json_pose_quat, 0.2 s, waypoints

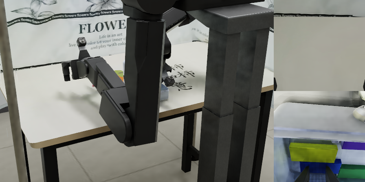R 274 31 24, 24 1 -97, -5 100 0, 18. L 443 245 77, 93 3 -35, 3 -100 -2, 99. Camera -872 683 601, 81 -42 -41, -46 -89 0
{"right": {"position": [0.274, 0.031, 0.024], "rotation": [0.120, -0.023, 0.992, 0.002], "gripper": 0.018}, "left": {"position": [0.443, 0.245, 0.077], "rotation": [0.016, -0.823, -0.008, -0.568], "gripper": 0.099}}

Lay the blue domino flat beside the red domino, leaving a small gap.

{"right": {"position": [0.271, 0.042, 0.030], "rotation": [0.113, -0.040, 0.993, 0.004]}}
